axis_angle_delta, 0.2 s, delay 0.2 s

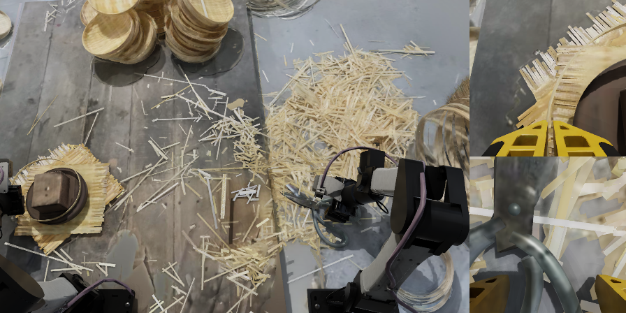R 283 -306 14, 13 33 -93, 95 -30 3, 61. L 260 535 164, 61 25 -75, 16 -97 -20, 2. Camera -29 -39 984, 43 1 -90, 1 -100 -1

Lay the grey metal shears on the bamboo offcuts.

right position: 0.0 0.1 0.0; rotation: 0.29 0.87 -0.41 0.1; gripper: 6.2
left position: -0.6 -0.6 -1.1; rotation: -0.58 0.81 0.01 2.1; gripper: 0.0
